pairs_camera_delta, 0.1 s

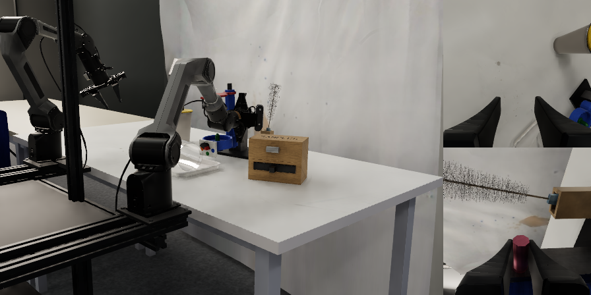R 98 -105 1568, 45 -11 89, -5 99 14, 18. L -383 -161 1599, 34 81 47, 89 -44 12, 44. Camera 349, 0 -98 -20

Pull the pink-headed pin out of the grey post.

R: position x=+5 y=+1 z=-4 rotation rx=+0.1 ry=+0.3 rz=+0.0 grip=-18 | L: position x=+0 y=+0 z=+0 rotation rx=+0.0 ry=+0.0 rz=+0.1 grip=+1
